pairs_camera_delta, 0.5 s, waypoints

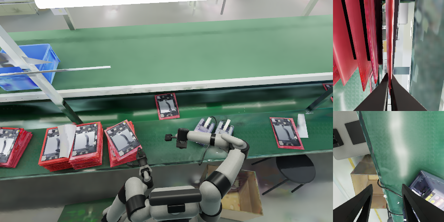R 100 229 1173, 1 56 83, 13 -82 55, 44. L -198 276 1261, -33 -78 54, -1 -56 -83, 2. Camera 1303, -2 -56 -83

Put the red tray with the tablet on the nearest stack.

R: position x=+0 y=+0 z=+0 grip=+1 | L: position x=+2 y=+8 z=+10 rotation rx=-0.4 ry=+0.1 rz=-0.2 grip=+2
